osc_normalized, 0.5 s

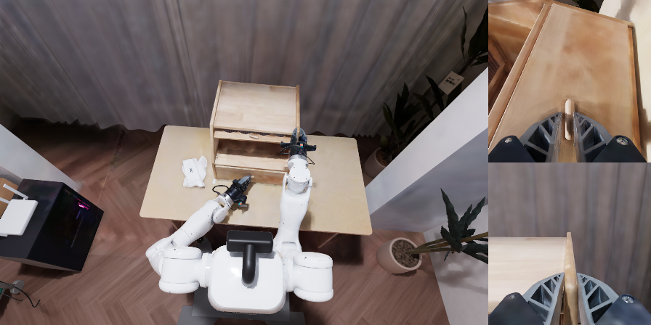R 591 -205 386, 100 -5 -7, -5 -100 1, 13. L 500 -1 86, 76 -65 -2, -18 -18 -97, 9. Camera -98 14 1286, 50 1 -87, 4 -100 1

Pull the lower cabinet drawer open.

[0.000, 0.000, 0.000, 0.000, 0.000, 0.000, 1.00, -0.420, 0.025, -0.006, 0.000, 0.000, 0.000, 1.00]
